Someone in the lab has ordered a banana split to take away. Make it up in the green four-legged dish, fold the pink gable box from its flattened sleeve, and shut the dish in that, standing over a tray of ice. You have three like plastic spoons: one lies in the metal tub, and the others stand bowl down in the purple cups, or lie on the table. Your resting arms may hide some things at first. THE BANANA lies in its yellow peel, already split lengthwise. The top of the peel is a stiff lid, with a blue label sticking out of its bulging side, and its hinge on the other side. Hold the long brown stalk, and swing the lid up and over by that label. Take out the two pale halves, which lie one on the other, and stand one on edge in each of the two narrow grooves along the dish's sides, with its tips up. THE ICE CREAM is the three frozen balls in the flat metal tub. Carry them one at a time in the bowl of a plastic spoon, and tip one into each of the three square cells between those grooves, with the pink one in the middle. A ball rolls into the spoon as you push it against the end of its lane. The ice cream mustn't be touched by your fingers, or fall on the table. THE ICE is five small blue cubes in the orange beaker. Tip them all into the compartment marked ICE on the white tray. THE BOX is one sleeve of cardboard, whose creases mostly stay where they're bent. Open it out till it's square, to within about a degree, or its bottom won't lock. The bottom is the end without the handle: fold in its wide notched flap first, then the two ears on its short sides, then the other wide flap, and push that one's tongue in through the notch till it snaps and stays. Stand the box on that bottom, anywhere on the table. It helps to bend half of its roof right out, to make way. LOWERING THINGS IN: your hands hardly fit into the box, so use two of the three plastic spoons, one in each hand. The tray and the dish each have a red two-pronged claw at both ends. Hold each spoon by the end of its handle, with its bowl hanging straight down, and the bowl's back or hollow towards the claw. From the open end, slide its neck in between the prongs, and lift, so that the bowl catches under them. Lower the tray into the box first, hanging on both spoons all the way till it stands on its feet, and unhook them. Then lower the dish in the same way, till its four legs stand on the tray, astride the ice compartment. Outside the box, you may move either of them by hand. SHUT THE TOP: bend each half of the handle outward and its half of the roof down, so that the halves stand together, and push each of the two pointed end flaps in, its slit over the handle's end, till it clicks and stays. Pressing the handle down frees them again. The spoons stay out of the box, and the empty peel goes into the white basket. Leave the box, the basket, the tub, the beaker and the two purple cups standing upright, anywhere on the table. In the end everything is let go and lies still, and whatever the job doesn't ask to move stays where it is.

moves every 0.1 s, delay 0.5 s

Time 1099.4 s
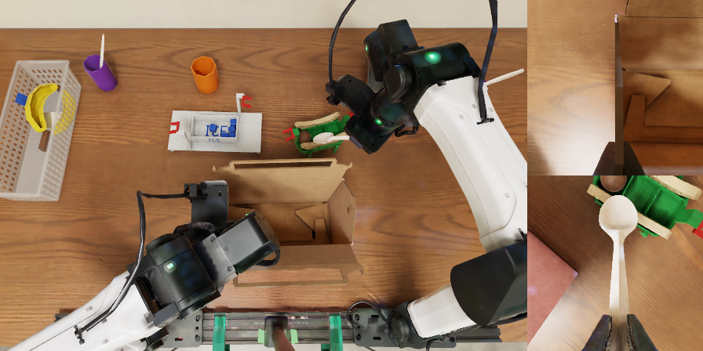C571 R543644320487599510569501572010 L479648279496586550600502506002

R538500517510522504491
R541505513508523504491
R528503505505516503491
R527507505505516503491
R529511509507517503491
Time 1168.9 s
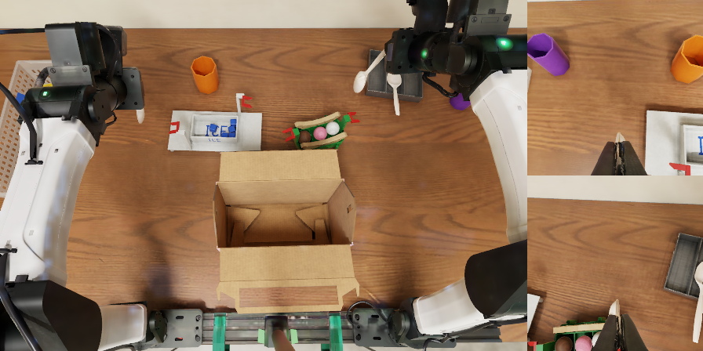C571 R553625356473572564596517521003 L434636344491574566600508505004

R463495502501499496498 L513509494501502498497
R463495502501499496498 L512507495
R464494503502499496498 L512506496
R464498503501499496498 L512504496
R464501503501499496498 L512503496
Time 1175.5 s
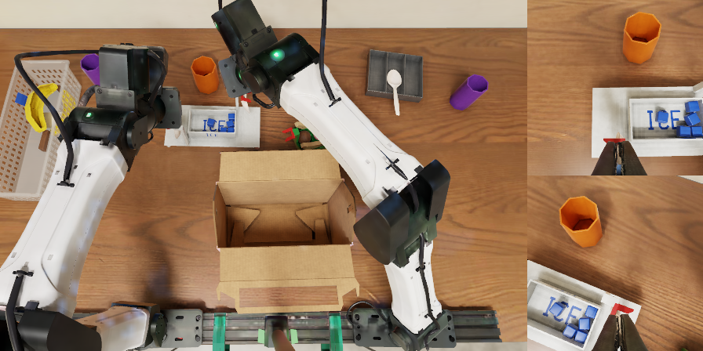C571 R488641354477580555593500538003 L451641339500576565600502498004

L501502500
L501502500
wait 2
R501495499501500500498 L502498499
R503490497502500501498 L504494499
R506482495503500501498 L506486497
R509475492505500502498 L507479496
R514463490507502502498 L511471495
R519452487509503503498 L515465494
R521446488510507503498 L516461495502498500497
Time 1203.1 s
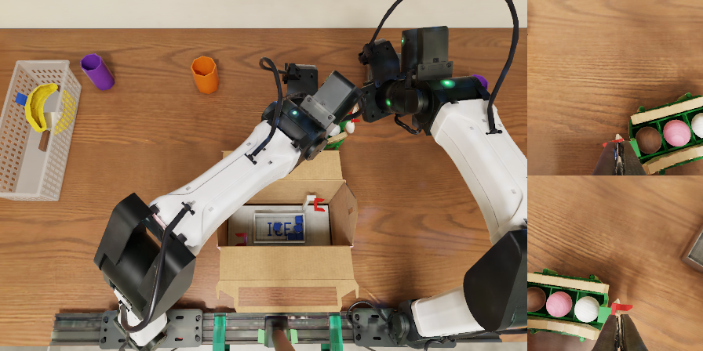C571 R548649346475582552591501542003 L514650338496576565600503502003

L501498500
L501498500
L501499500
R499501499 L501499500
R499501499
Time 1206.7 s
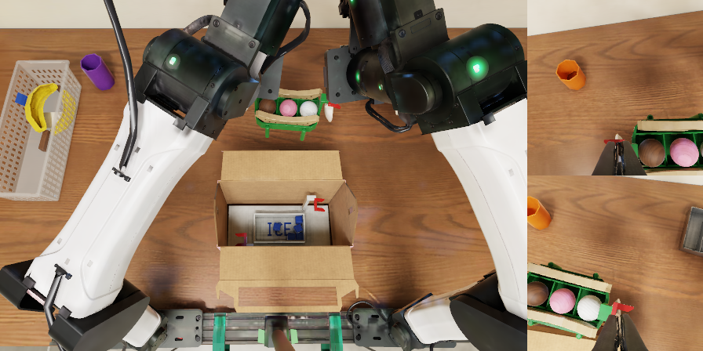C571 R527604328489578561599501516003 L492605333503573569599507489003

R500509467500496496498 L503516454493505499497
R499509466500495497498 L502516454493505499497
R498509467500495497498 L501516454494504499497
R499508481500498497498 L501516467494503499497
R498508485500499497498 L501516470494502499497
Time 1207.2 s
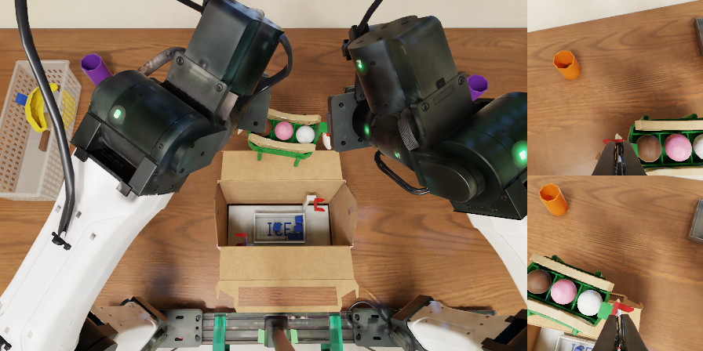C571 R526601309483576563597502523003 L491599317511571569598504480003

R498509486500499496498 L501518472493502499497
R498510489500499496498 L502519475493502500497
R499507491501500497498 L502516477494502499497
R499507492501501497498 L502517478494502499497
R498508493501501496498 L502518478493502500497
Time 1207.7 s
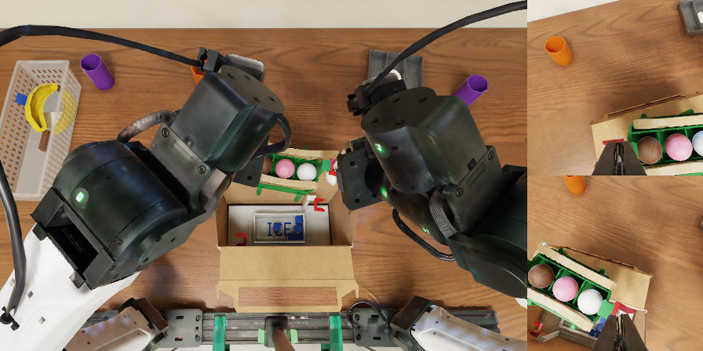C571 R526601295477576561595503532003 L490598303515571569597504475003

R498507499501502497498 L502517483493501500497
R499507501501502497498 L502517486493501500497
R499507501501502496498 L502518486493501500497
R498507499501501496498 L502518484493501500497
R498507500501502496498 L502517485493501500497
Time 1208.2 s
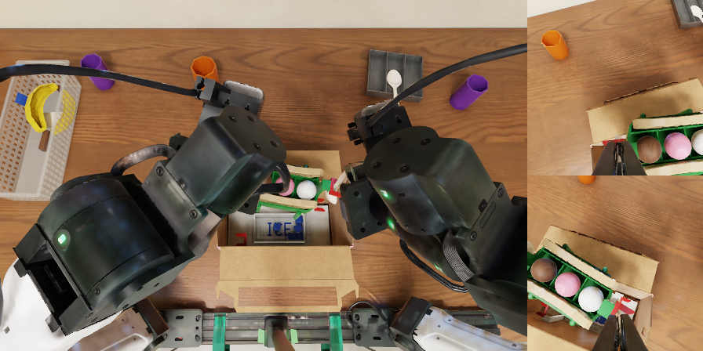C571 R526601287474576560593502537003 L490599296517571569596504473003

R498507501502502496498 L502517486493501500497
R498507501502502496498 L502517486493501500497
R499506504502503496498 L502517488493501500497
R499506506502503496498 L503517490494501500497
R499506508502504496498 L503517492494501501497
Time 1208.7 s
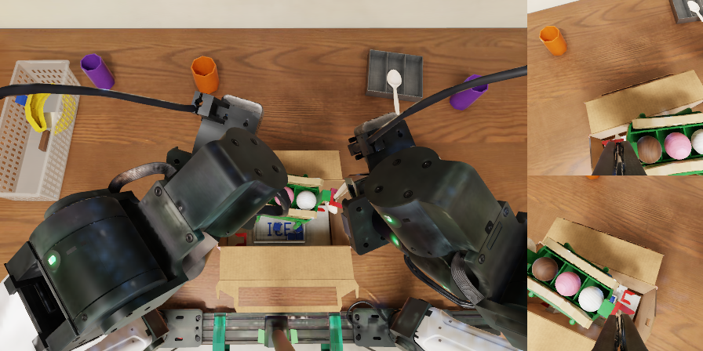C571 R526601284473576559592503539003 L490599292517571568596504472003

R499506508502503496498 L503518493493501501497
R499506508502503496498 L503517494493501501497
R498506508501503496498 L503517494493501501497
R498505508501503497498 L503515494494501501497
R498504507501502498498 L502510496496501500497
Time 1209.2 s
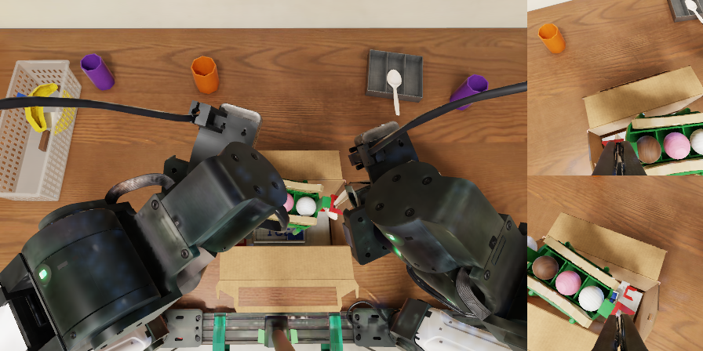C571 R526602282472576558591503540003 L490599290518571568596503472003

R499502504 L502505497
R499501502 L501502498
L501500499
R498501500
hold
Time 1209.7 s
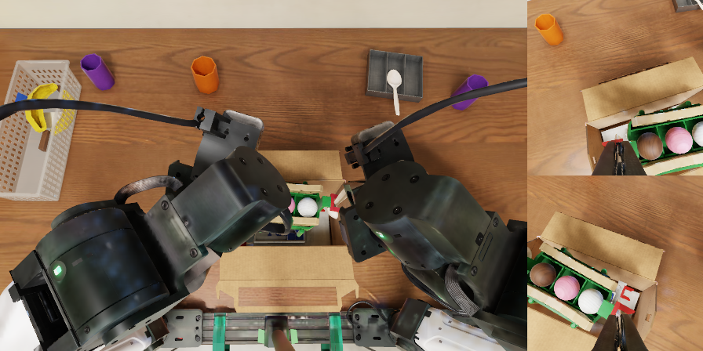C571 R526603283475576560592500538003 L490603288517574565596503471003

hold
hold
hold
hold
R498500499
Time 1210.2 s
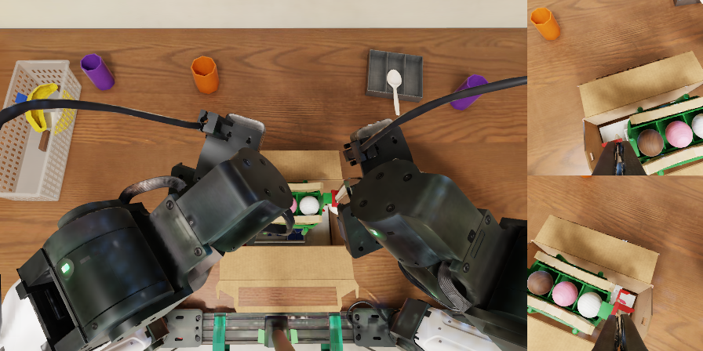C571 R526603284476576561593499538003 L491603288517575564596503471003

R498500499
R498500499
R499500498
R499499498
R498502498 L500501501
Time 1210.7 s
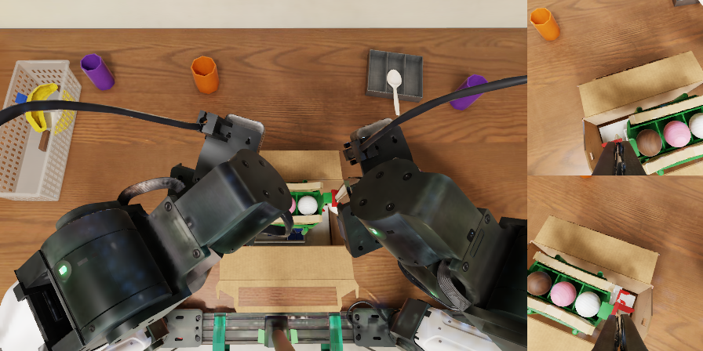C571 R526603284477576560593499537003 L491603288518575564596503471003

R498504498 L499503500500499500497
R498508497500501500498 L499507500
R499509497500502500498 L499509501
R500512497500503500498 L500513501502499498497
R502514499501505501498 L500515501502499498497
R502518500501506501498 L500518500502498499497
R502520500500507501498 L501520501502498499497
R502521501500507501498 L501522501503498499497
R502521501501508501498 L500522501503497498497
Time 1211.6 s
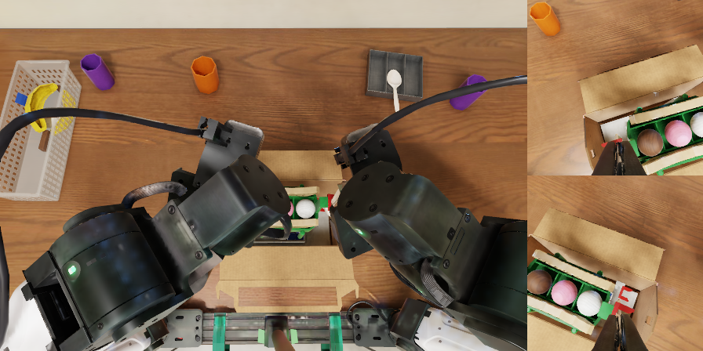C571 R525608284478578559593498538003 L490607287517575564596503471003

R503521501501508502498 L499522500503497498497
R503520501502508502498 L499521501503497498497
R503518501502507502498 L500519501503497498497
R503514501502507502498 L500516501502497498497
R504507502502506502498 L500509501502498498497
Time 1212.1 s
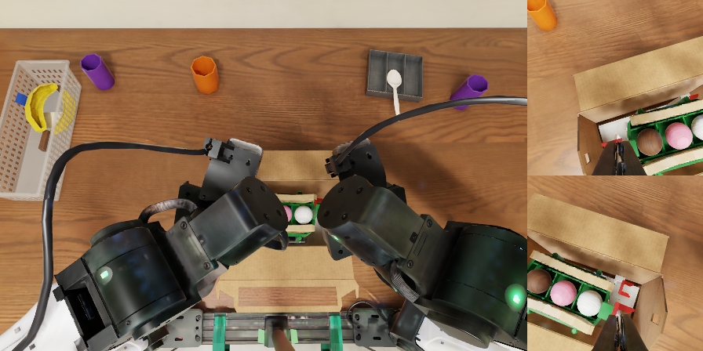C571 R525617284481580558594498534003 L490617287516574565596503472003

R504504502503506502498 L499506502502498498497
R503503502504505502498 L499504502503498498497
R504503502504505502498 L500504502503498499497
R504499502504504501498 L500501502503498499497
R504498502504504501498 L500500503503498498497
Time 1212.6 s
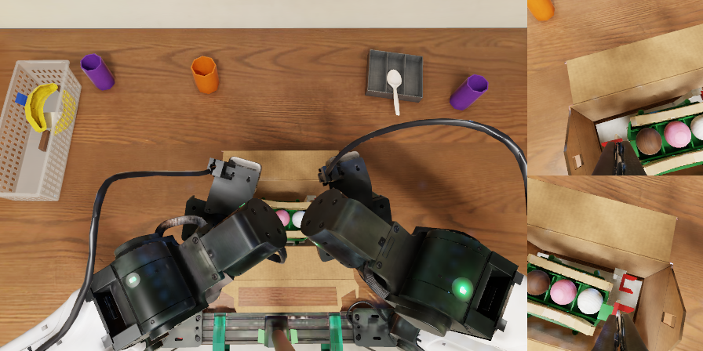C571 R524628283485581556596498528003 L490628286515573566596503474003

R503499502504504501498 L499501503503498498497
R503500502503504501498 L499501503503498499497
R503499502503504501498 L499501503503498499497
R503499503504504501498 L499500503503498499497
R503498503504504501498 L499498503503498499497
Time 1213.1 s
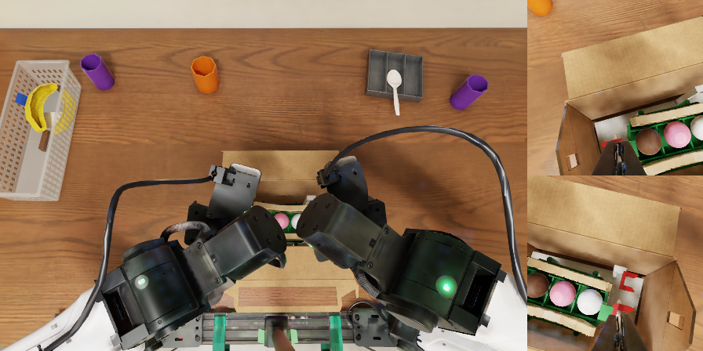C571 R524631284486581556597498526003 L490631286515573567597503474003

R503496502504503501498 L500496503502498499497
R503494502504503501498 L500495504502499499497
R503494503504503501498 L500495504503499499497
R503494503504503501498 L500495504503499499497
R503494502504503501498 L500495504
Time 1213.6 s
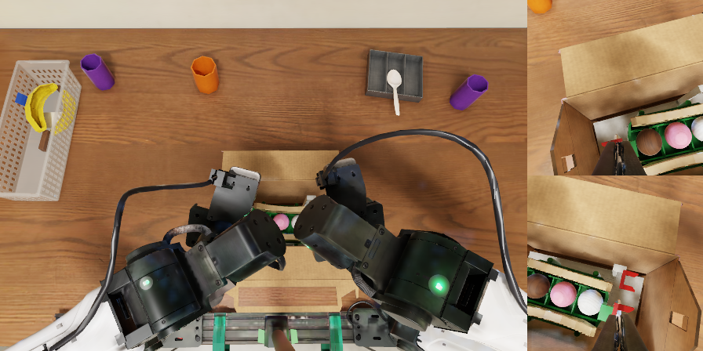C571 R524634284487582556597499524003 L490633286515572567597503475003

R503494502503502501498 L499496503
R502495501503502501498 L499496502
R501497501 L499497501
R501499501 L499498501
hold
hold
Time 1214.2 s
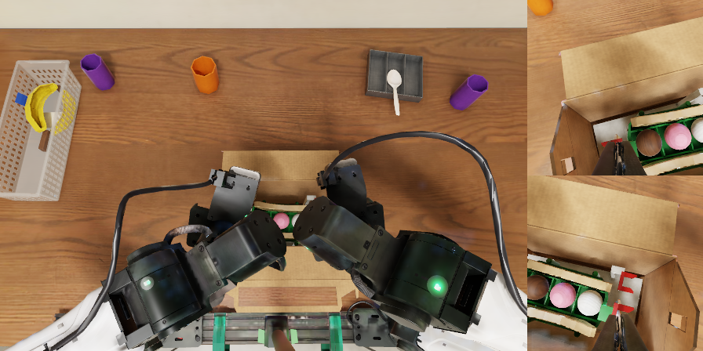C571 R525633284488581558597498523003 L490633286515571568597502476003

hold
hold
hold
hold
hold
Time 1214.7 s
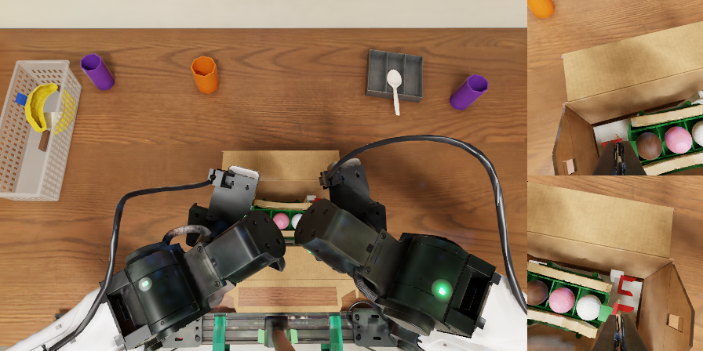C571 R525632284488579560598499521003 L490632286515571569597502476003

hold
L500500500
R501502500 L500501500500501500497
R501504500 L500504499
R501506500499498500498 L500506499
R501508500 L500510498500499500497
R500510500499497499498 L499514498
R499512500498496499498 L499517498
R499514500498495499498 L499518497
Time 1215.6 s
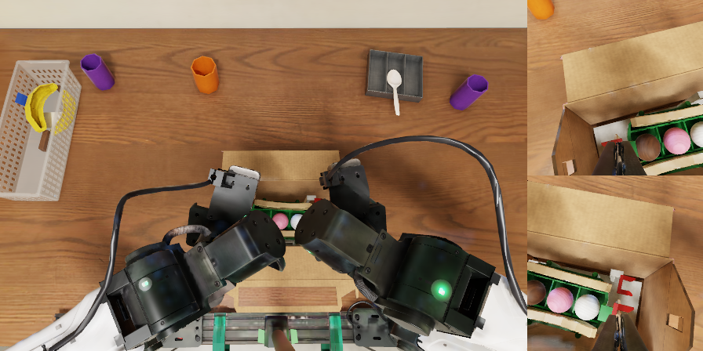C571 R525632284488579560598499521003 L490632287516570569597503475003

R500515499498495500498 L499519497
R500515498497495499498 L499519497
R499514498497495499498 L498518497
R498513498497495499498 L498518497
R499512498498496500498 L498516497
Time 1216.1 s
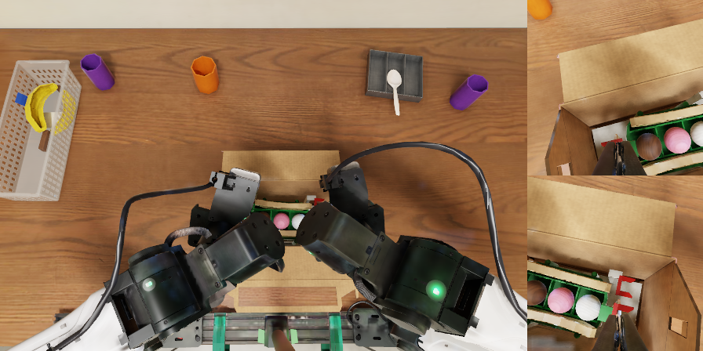C571 R525636285487579560597499522003 L490635287516570570597503475003

R499511498498496500498 L498515498
R499509498498496500498 L498513498500498500497
R499507498498496500498 L498511497
R499506498498497500498 L497509497
R499505499498497500498 L497508498
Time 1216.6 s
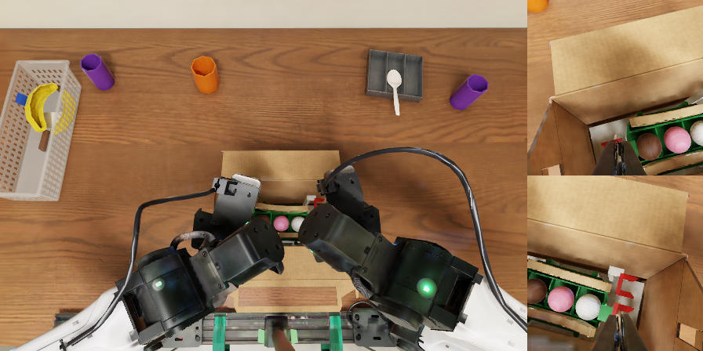C571 R525642285486579559597499525003 L490641287516570570597502475003

R499506499498498500498 L497510499
R499508499498498500498 L498512499
R499507498498498500498 L498511498
R499510498497498500498 L498512497
R500512498497498499498 L499514497
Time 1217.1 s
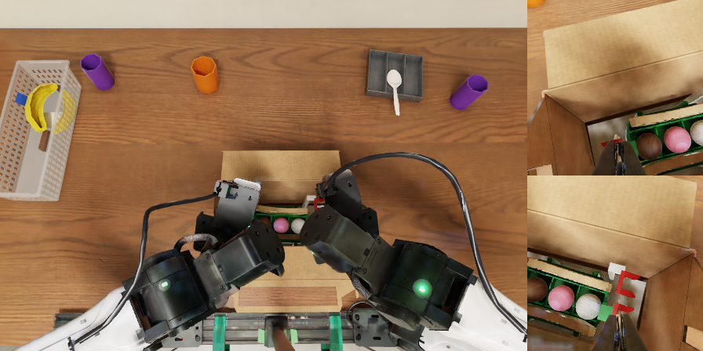C571 R526644285485579559596498527003 L490643286516570570597502476003

R500511498497498499498 L499514497
R500509497497498499498 L499513496
R500507497497498499498 L499511496
R500506497497498499498 L499511496
R499506497497498499498 L499511496
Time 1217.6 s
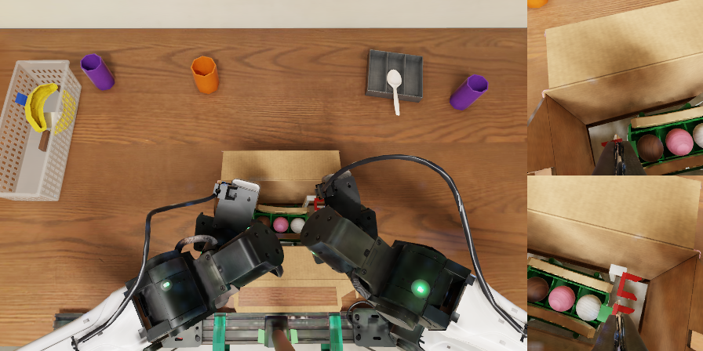C571 R525646285484579560596499527003 L490645287515568571597502477003

R499506497497498499498 L499511496
R499506497497498499498 L499509496
R499505498497498499498 L499507496
R499504498497498499498 L499505497
R499503499 L500504498
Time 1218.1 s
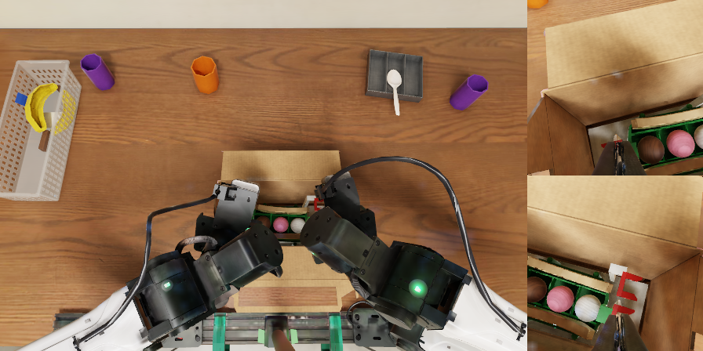C571 R525647285484578560596499527003 L490646287515568572597502477003

R499502499 L500503499
L500502499
L500502499
L500502499
hold
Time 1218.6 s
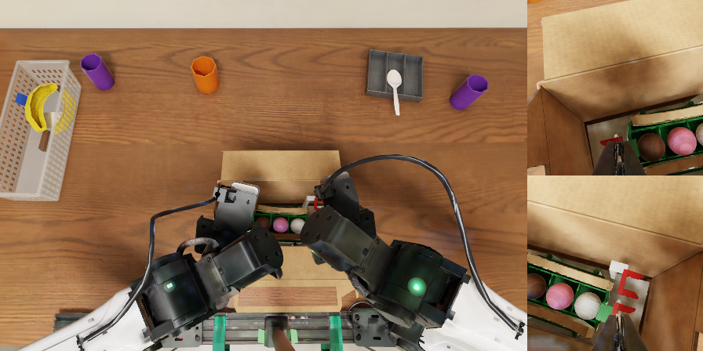C571 R525648285483580558596499528003 L490647286515569571597502478003

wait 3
R502499499500500499498 L497501499499500502497
R505499499500500498498 L495501499500499504497
R507499500500500497498 L492499501501498505497
R509498500500499495498 L490495504502496505497
R511498500500499494498 L487495505503495506497
R513497501501499493498 L486494505503495507497
R516497504502500493498 L484493506504494508497
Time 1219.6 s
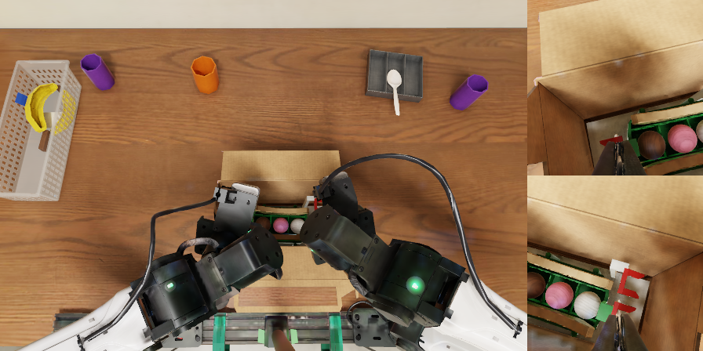C571 R525648285483580557596499529003 L490648285515570569597502477003

R517496505503501492498 L483493507504494509497
R516496505504501492498 L485492508505494507497
R515496506505502493498 L487491509506495506497
R515496506505502493498 L487491509506495506497
R514496506505502493498 L487491509506495506497
